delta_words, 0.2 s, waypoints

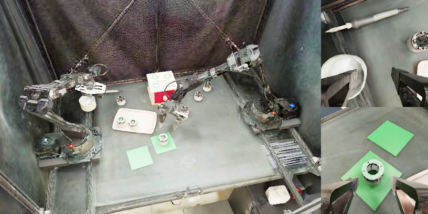R 29 964 708, -38 68 -63, -86 -1 51, 52. L -338 941 902, 7 93 37, 98 0 -18, 53. Camera 1040, 0 75 66, 100 0 0

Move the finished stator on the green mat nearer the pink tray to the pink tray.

R right 3 down 7 near 1 tipright 1 open 1 L right 0 cw 1
